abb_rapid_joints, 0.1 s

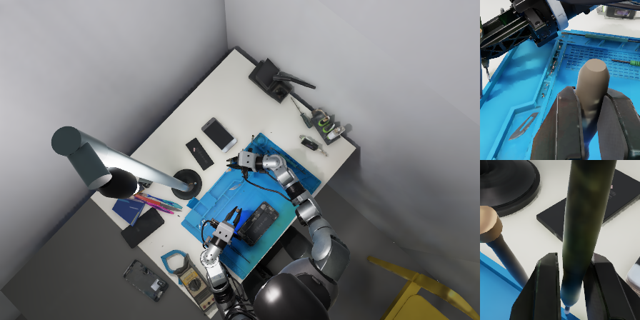R joints -39 -21 -15 28 -2 12 55, 394 -161 65, 72 58 -38, 62 -78 -3, 10. L joints -29 14 -16 -21 -7 39 -54, 257 -61 131, 21 -95 -22, -98 -22 2, 10. Camera 245 -55 1079, 13 -14 -98, -72 -69 0
T_ROB_R: MoveAbsJ [-39.3,-20.6,-15.2,28.1,-2.0,12.3,55.3], vmax, fine, tool0;
T_ROB_R: g_MoveTo 10.4;
T_ROB_L: MoveAbsJ [-28.8,14.4,-16.3,-21.0,-7.0,38.7,-53.7], vmax, fine, tool0;
T_ROB_L: g_MoveTo 9.6;

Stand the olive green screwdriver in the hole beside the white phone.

T_ROB_R: MoveAbsJ [-39.6,-20.5,-15.0,30.4,-2.2,10.3,55.1], vmax, fine, tool0;
T_ROB_R: g_MoveTo 0.0;
T_ROB_L: g_MoveTo 0.0;
